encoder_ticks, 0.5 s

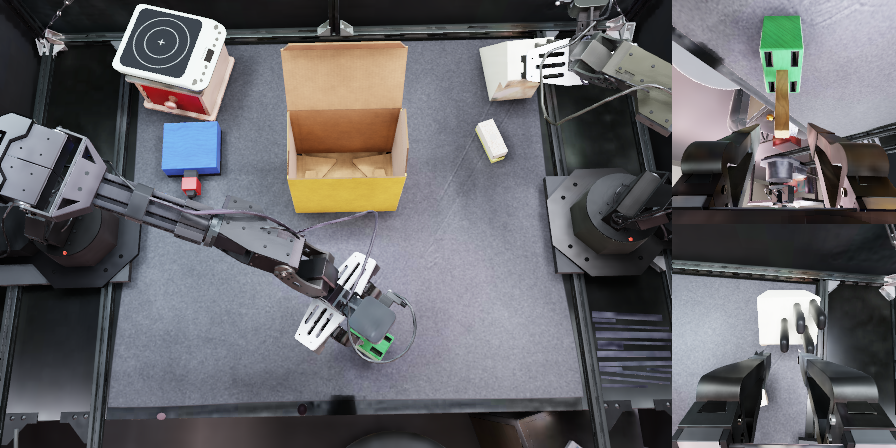R joints -43 -41 46 -25 59 52, 225 -345 206, 55 4 -83, 8 -100 0, 24. L joints -18 16 3 -17 39 30, -195 -34 148, -34 -47 -81, 81 -59 0, 42. Camera -285 9 1010, 29 0 -96, -2 -100 -1
1564,1580,2576,1767,2715,2635,24,1849,2228,2077,1854,2492,2387,42

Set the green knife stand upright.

1564,1580,2576,1767,2715,2635,24,1845,2256,2066,1850,2484,2389,43
